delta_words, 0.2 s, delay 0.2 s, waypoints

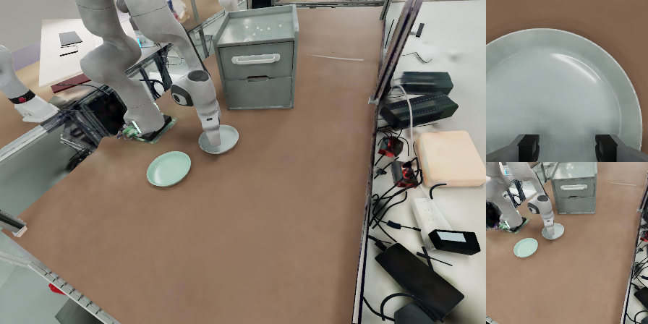R -190 598 684, 1 100 0, 17 0 -98, 43. Camera 645, -9 75 66, 99 12 0

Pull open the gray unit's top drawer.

R right 10 down 30 near 30 tipaway 0 open 1
